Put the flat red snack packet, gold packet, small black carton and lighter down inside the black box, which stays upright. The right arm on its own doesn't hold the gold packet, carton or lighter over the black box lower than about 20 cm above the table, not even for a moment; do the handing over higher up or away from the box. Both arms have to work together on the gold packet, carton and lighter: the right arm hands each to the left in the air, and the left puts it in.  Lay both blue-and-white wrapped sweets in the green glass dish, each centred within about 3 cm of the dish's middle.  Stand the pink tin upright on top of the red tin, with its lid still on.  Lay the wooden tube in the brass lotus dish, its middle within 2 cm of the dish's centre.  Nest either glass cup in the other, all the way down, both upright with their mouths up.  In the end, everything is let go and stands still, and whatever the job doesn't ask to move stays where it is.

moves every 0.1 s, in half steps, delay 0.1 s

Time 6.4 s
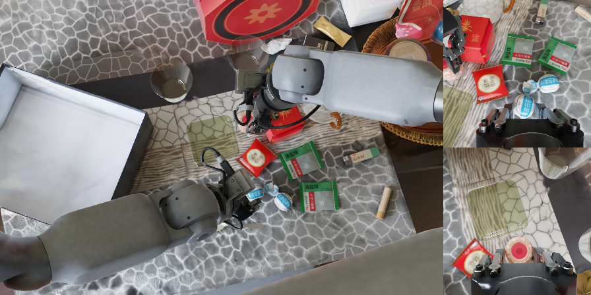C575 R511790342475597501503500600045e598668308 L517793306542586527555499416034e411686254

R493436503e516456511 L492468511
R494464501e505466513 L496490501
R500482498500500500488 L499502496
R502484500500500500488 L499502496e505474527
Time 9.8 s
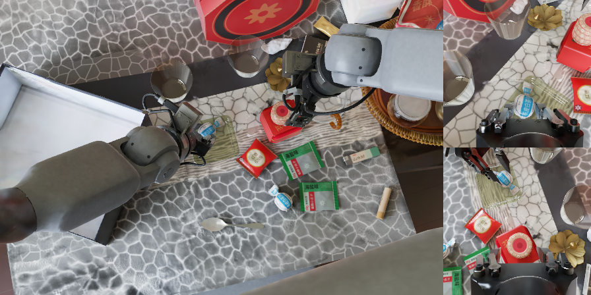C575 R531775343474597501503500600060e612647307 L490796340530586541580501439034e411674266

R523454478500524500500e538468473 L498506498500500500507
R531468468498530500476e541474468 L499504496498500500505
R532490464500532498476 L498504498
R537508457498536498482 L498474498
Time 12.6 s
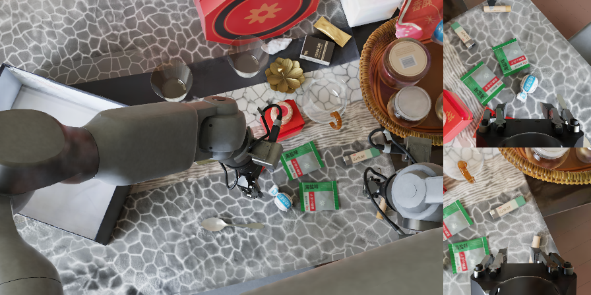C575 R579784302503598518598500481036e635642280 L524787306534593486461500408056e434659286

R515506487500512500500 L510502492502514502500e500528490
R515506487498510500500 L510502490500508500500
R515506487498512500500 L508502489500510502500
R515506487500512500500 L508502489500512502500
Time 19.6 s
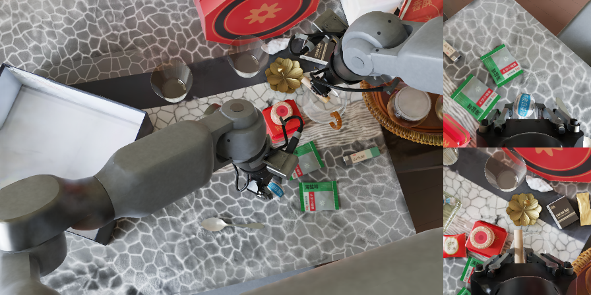C575 R545770355487598511569501573014e615640306 L527789304530594485454500411033e432687269

R468498565502464498490 L480498518500472498490
R470506565502464498490 L480498520500470498490e476520467
R475528554500466498490 L478498520500470500490e481522465
R480542549502468498490e416502542 L481498521500470498490
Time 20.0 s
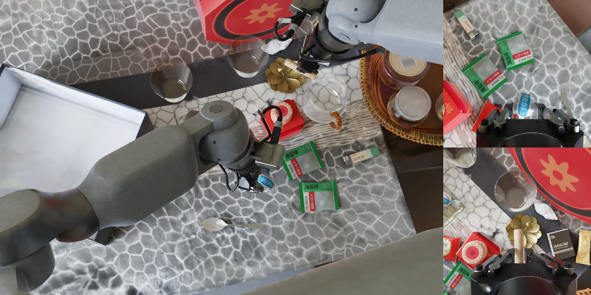C575 R537770366484598508547501588014e602637315 L521789309532594492474500404033e427690264

R492560529500476498490e426516532 L481498523500470498490
R504566519501480496490 L478498520498470498490
R508572510500484498490 L480498520500470498490
R506572499500486498490 L477498522500470498490
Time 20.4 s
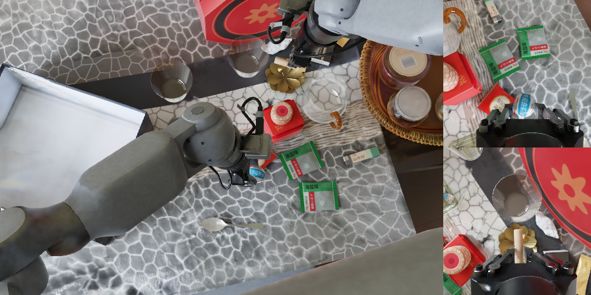C575 R534783371483598505529500596014e588642321 L515790315534594500498501400033e424693258

R506560501500488498490 L480498518500470498490
R502552498498490498490 L479498522500470500490
R504538503500494498490 L480498518500470500490
R504530501500496500490 L479498522500468500490
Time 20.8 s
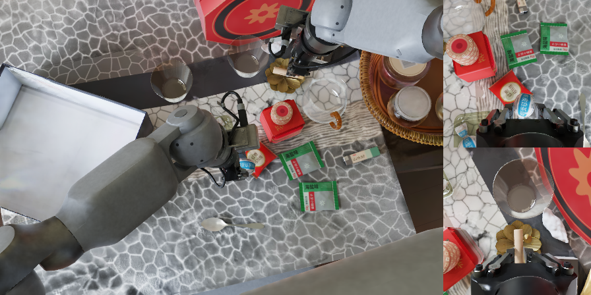C575 R535793371483598504522500597014e582649322 L511790319533594506514502401033e425698251

R504516501500498500514 L487500514497460495490e633608368
R502508500500498500513 L481500514495458493490e621574396
R498502500500498500511 L481500514495462493490
L483496523499466496490
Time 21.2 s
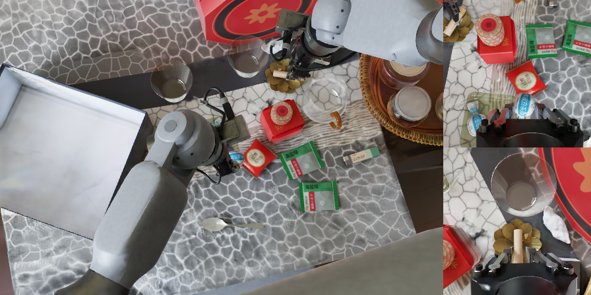C575 R535795372482598504521500598026e582650322 L504790323530594514539501408033e447715229

R499472496 L485496522501468496490
R499442496500496500500 L482500519504474491490
R497454504 L487500512503486495490
R496486499 L497498505
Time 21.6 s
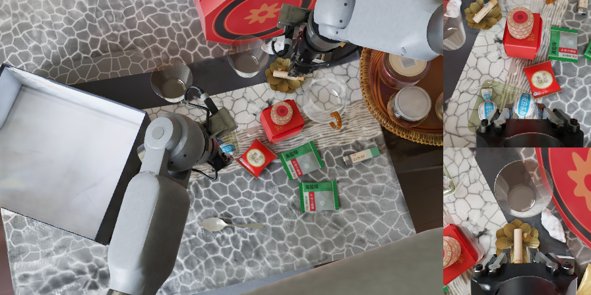C575 R535787373482598505520499598026e584646322 L500791326530593520554501416033e457718224

R500504492 L504496503
R499502494 L504496503
R499502494 L505496503
L505496503
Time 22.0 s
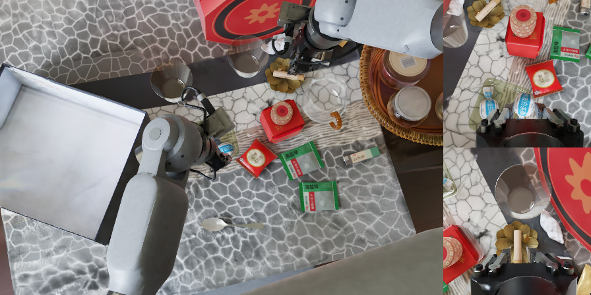C575 R535788371482598504519499598026e584645322 L500791326530593520554501416033e457718223

L504496503
L504496503
L504496503
L504496503
L504496503
L504498503
L504498503
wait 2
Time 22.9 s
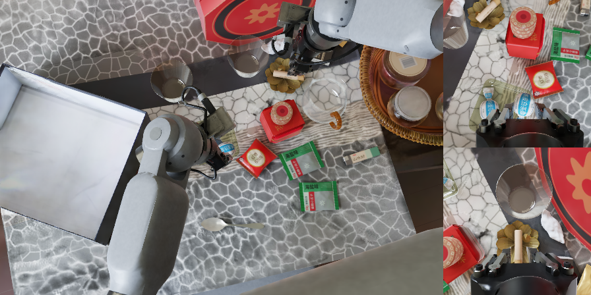C575 R535788371482598504519499598026e585644322 L501790327530593521554501416033e457718223

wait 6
R500470500
R500440500
R498442508
R505446495500498500500 L485504515498512502490
R519442477498494500500 L469508530497526504490
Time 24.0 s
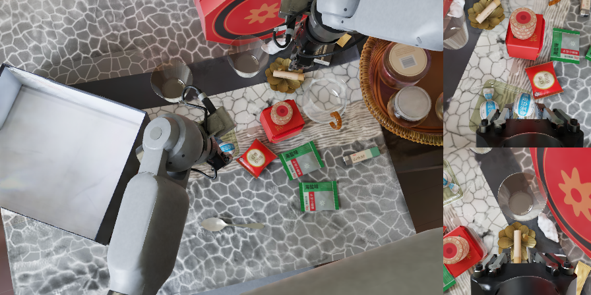C575 R535779371483598504519500598026e588638322 L501790327531593520553500415033e457718224

R515454489 L466506528499518504490
R523476476500494500516 L480520510497506504490e466490526
R539484459500490500516 L495536497e474492515
R549488451500488500511 L486536499
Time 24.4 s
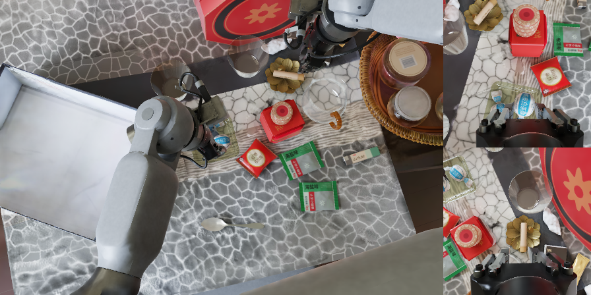C575 R542772365483599502513500599039e596631319 L497793332532594516544500410033e451716232

R545494450500486502500 L493528496
R543498450500486502500 L496514497500502500514
R549498451500488500500 L500506498500502500508
R547496450500488500500 L498502500500500500505e483496505
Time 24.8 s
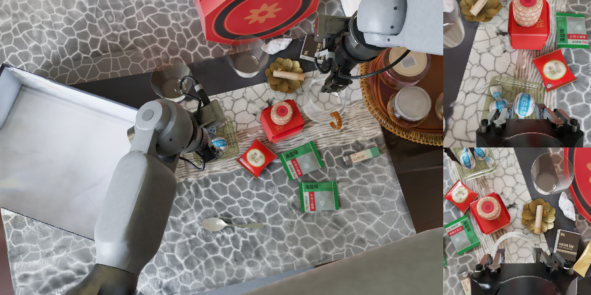C575 R551771356483599500504500600041e604628314 L497797331531594515543500410038e450715233

R545496450500488502500e552494464 Le481496504
R545498450502488502500e553496460 L492478500
R543498450500488502500 L496452499
R543498450500486502500 L508442500505496497500
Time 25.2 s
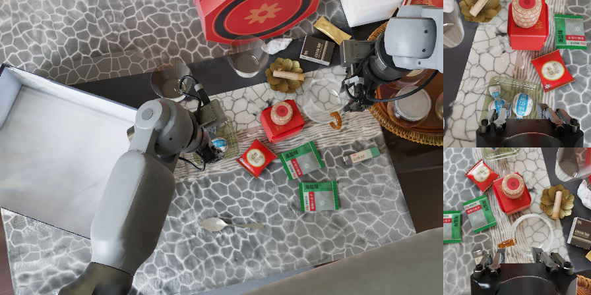C575 R561772345484599499495500600041e613626307 L497794331531594514544499410041e448715233

R546498452500488502500 L517448497506490491500
R547498450500488500500 L530472482507482485532e522518443
R545498450500488500500 L537488479509478484532
R543504452500486502500e545508452 L546502473510478482523
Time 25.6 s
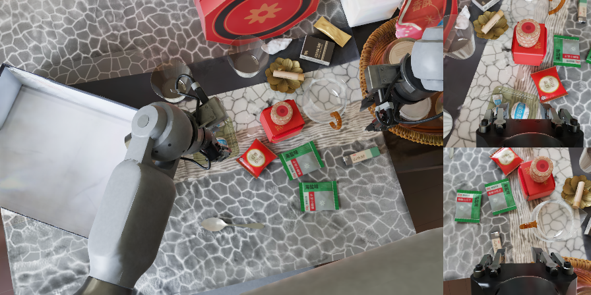C575 R572772334484599497483500599041e622625299 L502786330536590524553501415066e450717225

R545512452500488502500e542512453 L548504475510476482507
R524508472 L526504481504486489500
R512522482500494502500 L526504483504488491500
R508534491502492500500 L522502492508484491500
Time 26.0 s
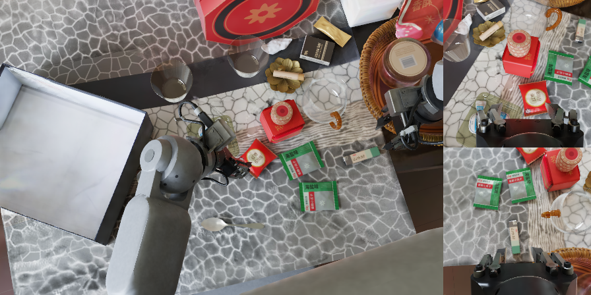C575 R578774327484599496478501597041e627626294 L508786327540585533562500422072e458719213

R517538487500494498500 L533508480506486489500e523502449
R509532494 L522506484506490491500e510500461
R506526501 L515504487505492495500
R501520504500498500500 L511504488503492496500
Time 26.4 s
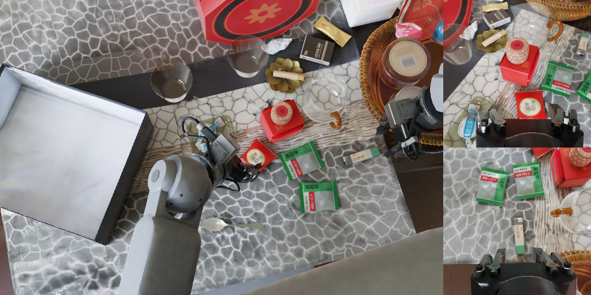C575 R580782325484599495474501597041e624629297 L513787325542581542570500428072e463720206

R499516506 L512502490503494496500
R498514508 L511500494503496496500
R499514506e498514502 L512502492503496496500e489500485
R499514506e498514502 L512502492503496496500e486500487
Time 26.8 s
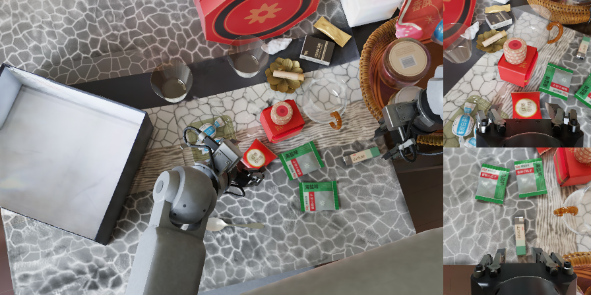C575 R580785325484599495473501596041e622631300 L516787325543578545573500432072e464719202

R501514504502500502500 L506506489502496498500
R501508506 L504504493
R500502508 L503502495
R496498507
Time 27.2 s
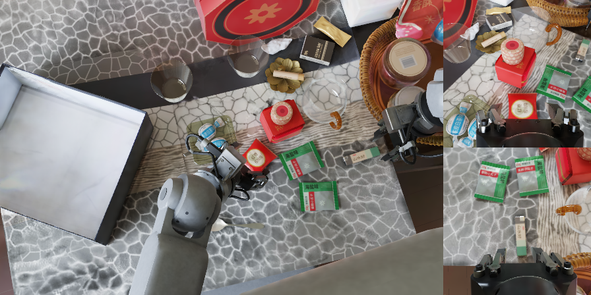C575 R581787325484599495473501596041e622632300 L516788323542578547574500433072e463719201

R497498505
R497498505
R497498505
R497498505
R499498504
R499500504
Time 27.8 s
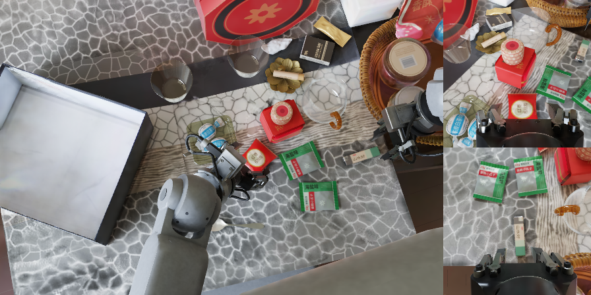C575 R580787325484599495473500596041e622632300 L516788323542578547574500433072e463719201

hold
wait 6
R496524499500498500500 L507522507498510502500
R492550500500496500500 L513546517497520504500
R495554497 L511552518497514504500
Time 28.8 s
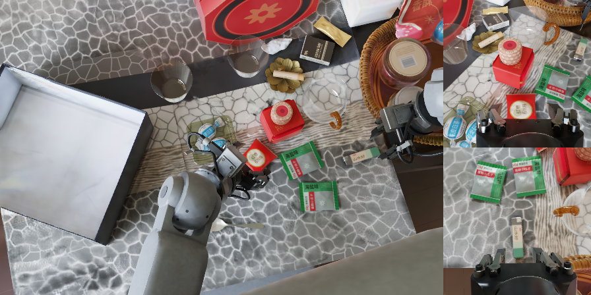C575 R579790326483598495472500596041e620634302 L518790324544578545571500430072e462719203

R500544498 L508548512497506504500e475500542
R500532498 L511536506e474500529
R500524500 L501530506
R500512500500500498467 L498516502500500502469
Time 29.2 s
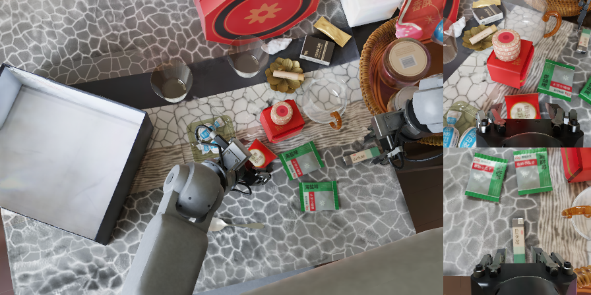C575 R578798325483598495471500596041e615640306 L520799327545579542568500426072e459720211

R502504500500500498467 L498506500498500500469
R500500500500500500477 L502500500500500500478
R498500500500500500490 L500502500500500500487
R500500500500500500490 L500502500500500500487
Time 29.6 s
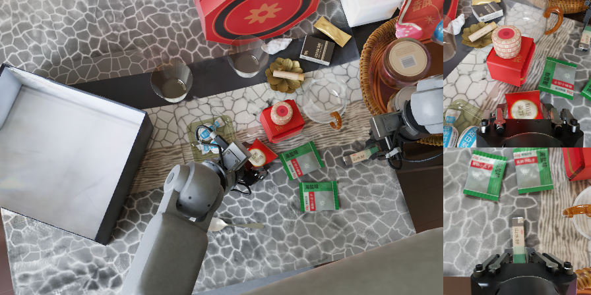C575 R578799325484599495471500596020e614640306 L520799327545579542568500427055e458720211

R500500498500500500490 L500502498500500500487
R494480499 L500482498
R486460499 L500462498
R478436500 L500434502e462498505
R472422496e543460462 L498422502e469498502
R472428496e541470461 L496424507
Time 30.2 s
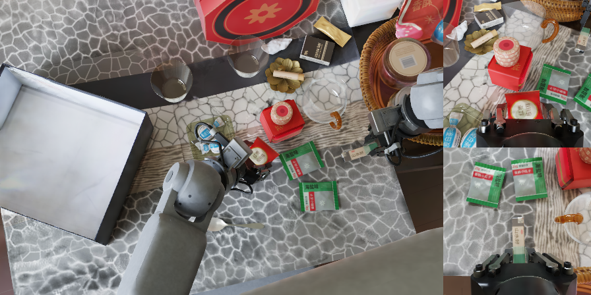C575 R576790326485599495471500596020e618635304 L520791326545579541569499427055e457719210

R469438500 L501434506
R482466498 L504466499
R492488498 L500488500
R501498496
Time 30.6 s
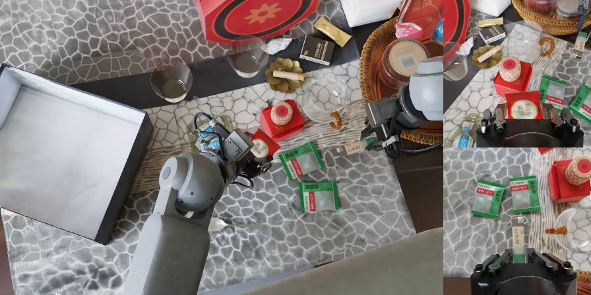C575 R571780326484599495471500596020e623631299 L520780327545579542568500427055e462720208

hold
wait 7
L488472500503500495490
L476444499511500488490
L471450500510500490490
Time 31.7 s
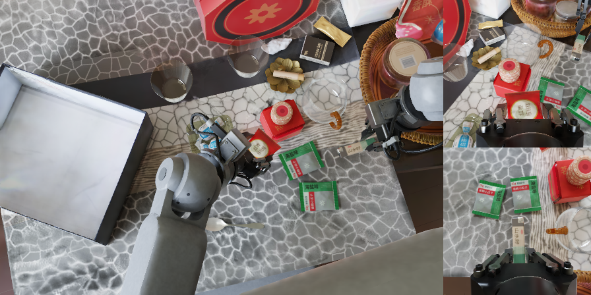C575 R572780325484599495471500596020e623631299 L518775327549575544568500426055e460720206

L464458495508500491490e455498479
L456452497510502490490e445496479
L459470500507500495490
L456482497502500498490
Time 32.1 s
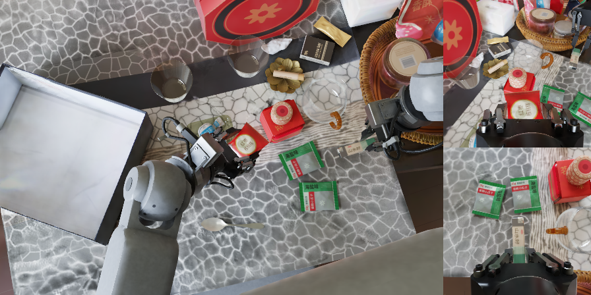C575 R572780325484599495471500596020e623631299 L512768327553570548567500426055e453719202

L447482491503502496490
L423486497
L424492495e441488490
L424494493e438486492
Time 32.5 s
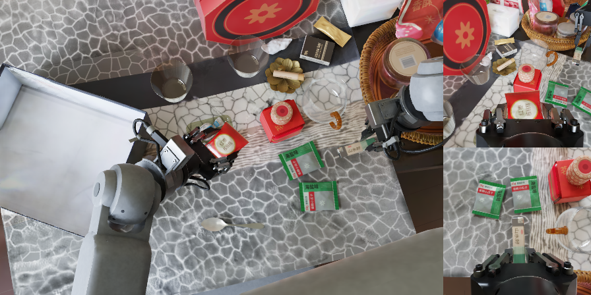C575 R572780325484599495471500596020e623631299 L499764325555568548567498426055e445717199

L419494498502502502490
L423492499
L421494498
L421496496
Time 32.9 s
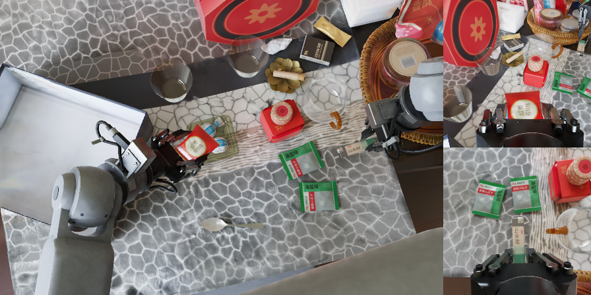C575 R572780325484599495471500596020e623631299 L484763324555568548566499425055e435715197

L421498496
L421496496500502502490
L421496496
L419494498e476490499
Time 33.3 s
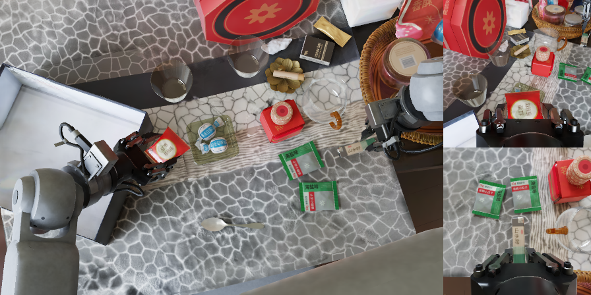C575 R572780325484599495471500596020e623631299 L472762322556568547565499424055e429712196

L419496496e480490498
L419496496
L419498496500500500490
L421496496
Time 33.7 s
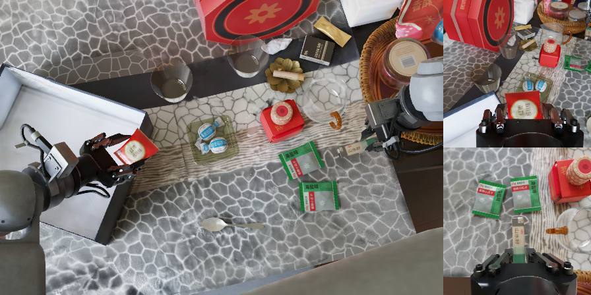C575 R572780325484599495471500596020e623631299 L455761321556568547564500423055e423710196

L419496496500502500490
L421504496
L421512498499500504490
L437534497495500505490
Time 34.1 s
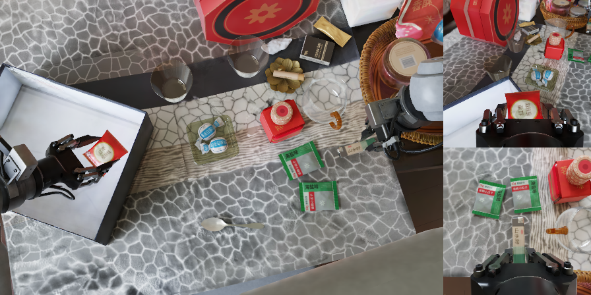C575 R572780325484599495471500596020e623631299 L440761320556569546563500422055e417707197

L449550498495500505490e473484513
L470568498495500505490e481490512
L482576496494500507490
L496576497493500507490
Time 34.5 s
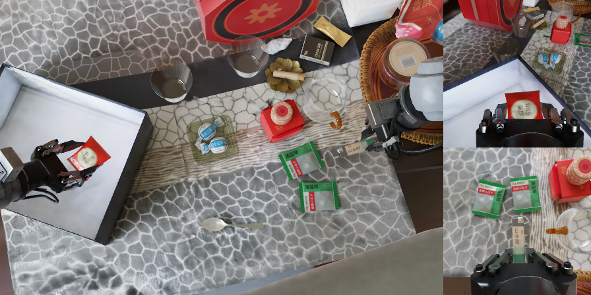C575 R572780325484599495471500596020e623631299 L434771319554572544563500422055e414705199

L502574500493500507490
L502574502494500507490
L500574502495500505490
R484498499 L500568500495500505490
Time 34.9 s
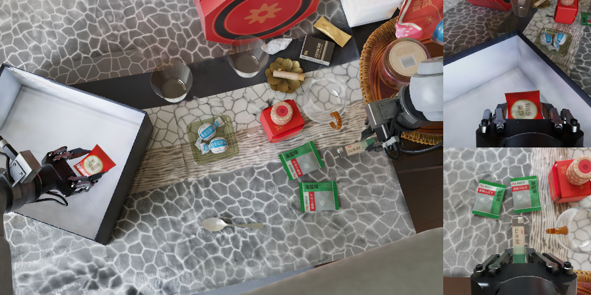C575 R572780325484599495471500596020e623631299 L434788319550577540563500422055e416707203

R465494499 L498560500495500505490
R447488499 L500544502
R441488498 L500534502498500502490
R439488498 L498518502500500502518
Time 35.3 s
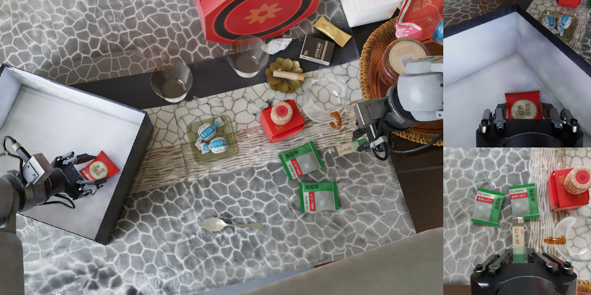C575 R566779325485599495471500596020e621631301 L434797319549579538563499422055e418708206

R439488498 L500506502500500502518
R442488496 L497500504500500500514
R442488496 L499500504
R440488496500496502490e483512515
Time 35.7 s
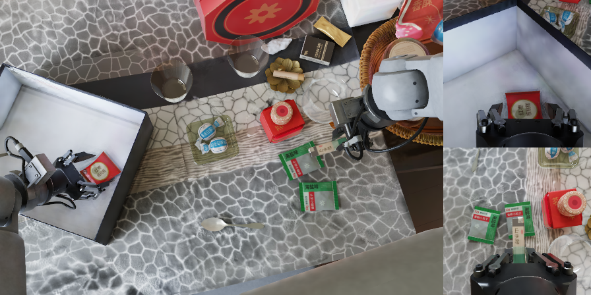C575 R554776325484599495471500596020e617631305 L433798319548579538563499422071e418708207

R440490494e483514515
R442490494 L502470502
R442488494 L502440502502504500500
R462494498 L497450504
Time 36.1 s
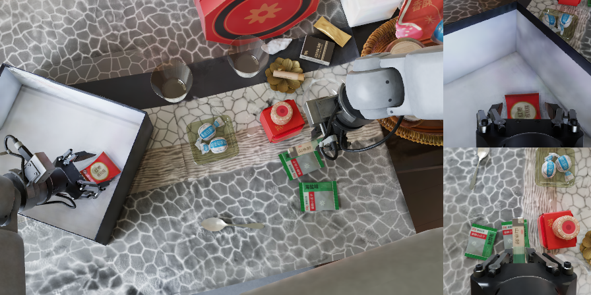C575 R544774324484599495470500595020e613632308 L434795319549579537562499422071e418708207

R468496498 L496452501
R470496498 L499440494498502500500
R460492498 L496424501500504500500
R458492496 L499422504502506500473
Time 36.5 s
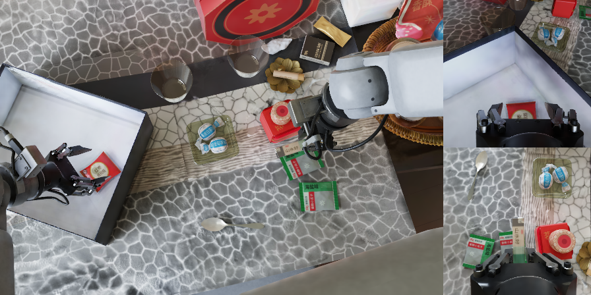C575 R536772324484599495470500595020e609633311 L434782319550579536560499420071e414705204

R458492496 L505422503502506500473
R460492498e467494522 L505422503502506502481
R454492497e460492525 L522432504504508503495
R447490499 L538440506504510501500e473480503
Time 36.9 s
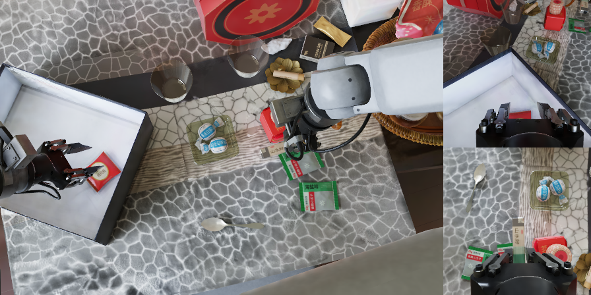C575 R528771323484599495470500595020e603633315 L436767319550579534557500418045e410703203

R444488497 L553458501502512500500e476482507
R441486498 L555472501500512502500
R444490497 L566480499500512500500
R441490498e446490526 L569484502502512500500
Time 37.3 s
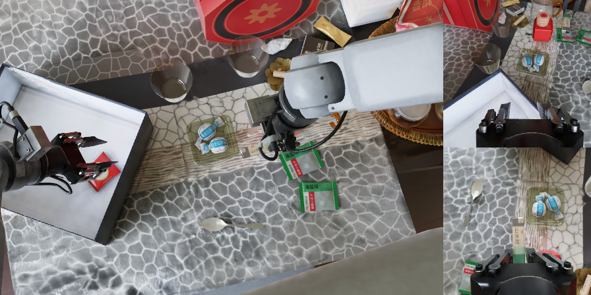C575 R517768322484599494470500595020e595632319 L448761319553579530550499414045e407701205

R443490499e440484524 L571488500502512500500e496496518
R444488503 L571486500500514498500e494494521
R447490501 L566486499500514500500
R442488503 L565486501500512500500
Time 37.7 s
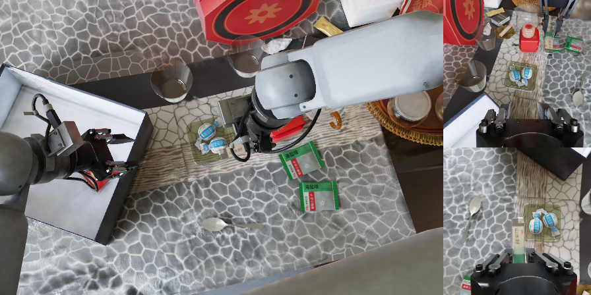C575 R508766321484599494470501595020e587631322 L460759319556579527544499410045e408701209

R447490499e440480516 L566488499502512500500
R455492501e438472516 L555490499502510500500
R466492505 L543492499500508500500e494494519
R483498505 L524494501e487490514
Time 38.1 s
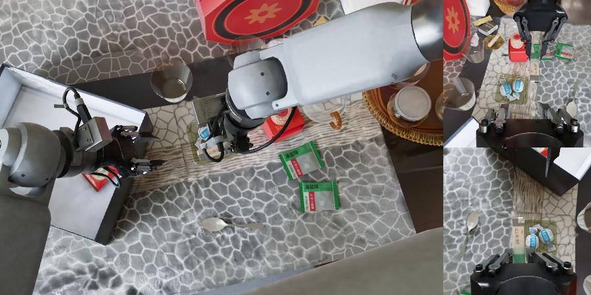C575 R498764321484599494470501595020e576627325 L473757318558578522536499407045e409702213

R481496502e462478505 L514496501
R479496502e452470506 L516498501500502500500
R480494506 L520496500502504500500
R489498506500498498490 L518496502
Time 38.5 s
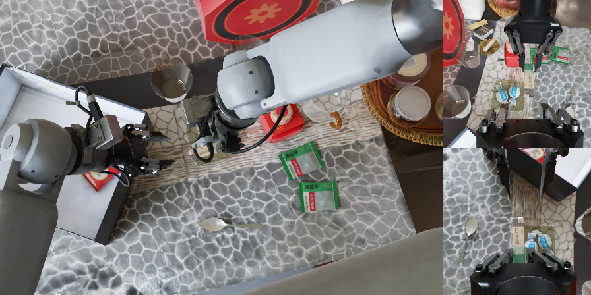C575 R495764321484599494470501595020e569624326 L476756318558579521535500406045e408701215

R485498503e463478501 L516496501500504500500
R485498503e459472502 L516496503e491492514
R487498505 L514498503e489490512
R489498504 L508500500500502502500
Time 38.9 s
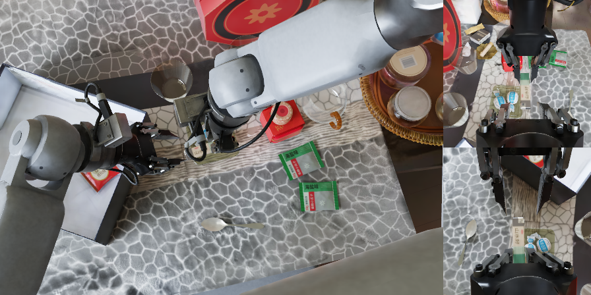C575 R492763320485599494469501595020e564621326 L479756319559578520533500406045e409701217

R491498502e480486498 L504498499
R493498503e484486499
R499500506
hold
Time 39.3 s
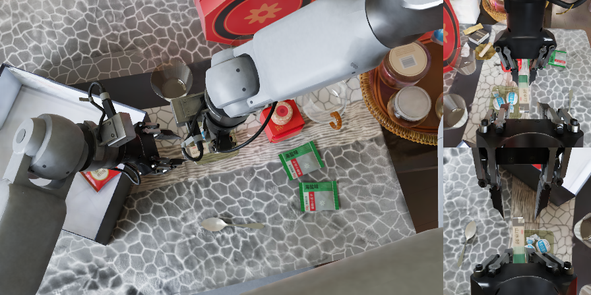C575 R492763320485599494469501595020e561619326 L480755318559579520532500405045e408701218

hold
R496500501
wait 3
L510516502
L517526506
L522530504
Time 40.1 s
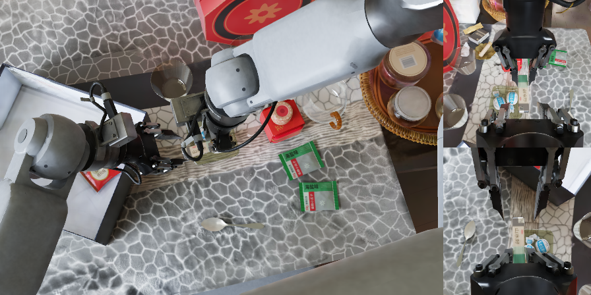C575 R491763321485599494469501595020e561619326 L481757319558579520532500405045e408701218

L518526504
L516522501
L514518503
L512518502
